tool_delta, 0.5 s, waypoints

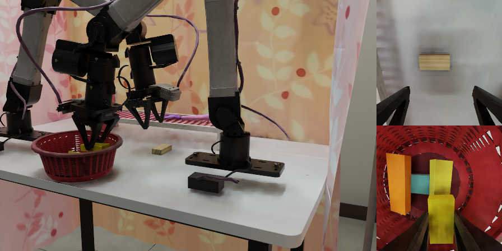R -209 200 769, -16 99 6, 41 1 91, 28. L -94 182 935, 19 98 -5, -42 3 -91, 75. Camera 269, 0 20 98, 100 -1 0

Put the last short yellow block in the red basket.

R504501509498503501472 L512490534496501501501
